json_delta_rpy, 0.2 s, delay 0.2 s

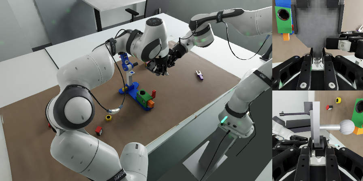R 366 -71 288, -8 94 -34, 2 -34 -94, 23. L 334 -49 275, 5 -34 -94, 9 -94 34, 21. Camera -175 522 868, 57 -42 -70, -59 -81 0

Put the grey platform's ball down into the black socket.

{"right": {"position": {"x": 2.1, "y": -25.2, "z": 14.0}, "rotation": {"roll": -0.1, "pitch": 1.8, "yaw": -0.5}, "grip": 0.27}, "left": {"position": {"x": 3.5, "y": 12.4, "z": 2.3}, "rotation": {"roll": 2.9, "pitch": 0.0, "yaw": -0.9}, "grip": 0.00}}
